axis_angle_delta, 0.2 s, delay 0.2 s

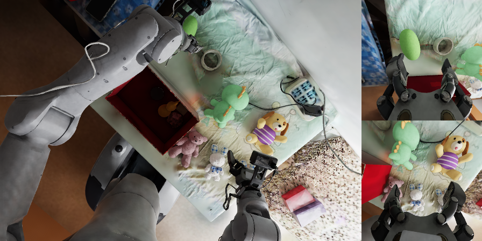R 373 -222 160, 52 17 -84, 21 -97 -6, 114. L 603 150 140, 33 -20 -92, -19 -97 14, 88. Camera 462 99 810, -15 -10 -98, 52 -85 1

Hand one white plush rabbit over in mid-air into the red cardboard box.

right position: -10.9 0.0 -5.4; rotation: -0.34 0.90 0.26 24.7; gripper: 10.5
left position: -6.6 -6.8 7.9; rotation: -0.96 0.24 -0.15 17.5; gripper: 8.8
